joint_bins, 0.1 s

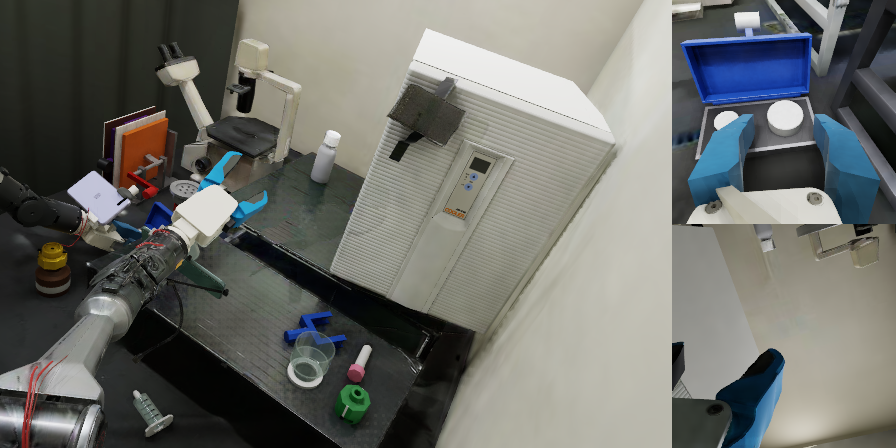R joints 30 57 -35 45 -30 -66, 394 -198 384, 99 4 13, -8 95 32, 60. L joints -20 103 -50 -9 -17 146, 488 74 39, 79 -32 -52, -37 -93 1, 56. Camera -253 -536 786, 83 21 -51, 40 -87 29

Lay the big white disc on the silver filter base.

128 128 128 128 128 128 129 128 128 128 129 128 128 120
